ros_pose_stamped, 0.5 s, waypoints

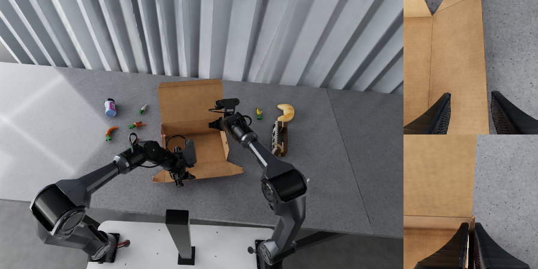R 467 -125 88, 61 9 -79, 16 -99 0, 5. L 242 -2 81, 12 -57 -81, -99 -15 -4, 39. Camera -100 -31 834, 56 -1 -83, 3 -100 3
right_pose: {position: {x: 0.4666, y: -0.1249, z: 0.0880}, orientation: {x: -0.942, y: -0.076, z: -0.325, w: 0.024}}
right_gripper: {position: 0.0051}
left_pose: {position: {x: 0.2424, y: -0.0016, z: 0.0814}, orientation: {x: 0.716, y: -0.626, z: 0.246, w: 0.186}}
left_gripper: {position: 0.0394}

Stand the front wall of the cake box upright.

right_pose: {position: {x: 0.4666, y: -0.1249, z: 0.0880}, orientation: {x: -0.942, y: -0.076, z: -0.325, w: 0.023}}
right_gripper: {position: 0.0000}
left_pose: {position: {x: 0.2386, y: -0.0092, z: 0.0462}, orientation: {x: 0.722, y: -0.619, z: 0.235, w: 0.201}}
left_gripper: {position: 0.0401}
